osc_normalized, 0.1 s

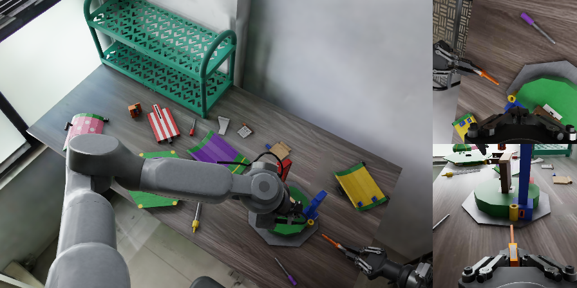R 490 -112 29, 10 86 -50, 99 -11 1, 13. L 457 46 137, 31 -34 -89, -27 86 -43, 2. Camera 62 53 1073, 43 28 -86, 54 -84 0

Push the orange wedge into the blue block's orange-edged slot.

[-0.008, -0.003, -0.001, 0.000, 0.002, 0.007, 1.00, 0.000, -0.011, 0.004, 0.002, -0.003, -0.004, 0.96]
